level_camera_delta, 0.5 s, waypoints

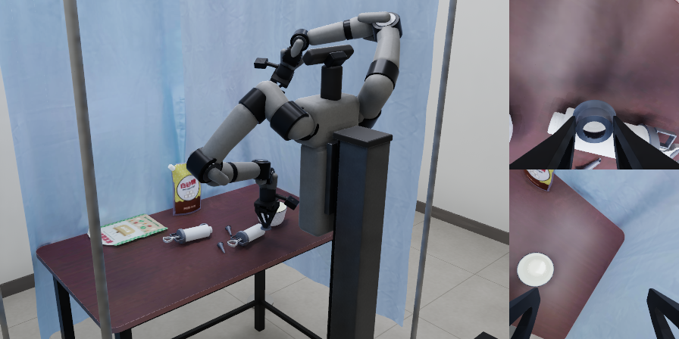R 69 423 1964, -35 84 41, 28 -33 90, 89. L 44 836 1743, -1 100 -2, -35 -2 -94, 31. Camera 907, 0 34 94, 100 0 0

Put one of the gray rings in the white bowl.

L530464629503516499469
